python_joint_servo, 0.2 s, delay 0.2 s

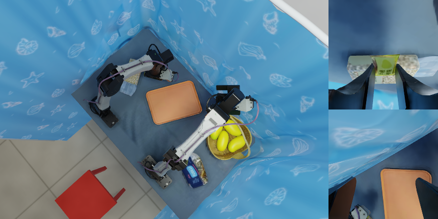R joints 4 115 127 -60 -1 46, 501 -168 279, 66 6 -75, -48 -73 -49, 86. L joints -8 114 87 -66 0 50, 341 211 69, -4 1 -100, -84 -54 3, 28. Camera 137 -149 1356, 10 11 -99, 74 -67 0
right.servo_j([0.064, 2.014, 2.218, -1.046, -0.020, 0.803])
right.gripper.move(0.086)
left.servo_j([-0.142, 1.995, 1.525, -1.145, -0.006, 0.867])
left.gripper.move(0.028)

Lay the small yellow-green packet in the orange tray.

right.gripper.move(0.087)
left.servo_j([-0.278, 1.986, 1.477, -1.085, -0.003, 0.558])
left.gripper.move(0.014)
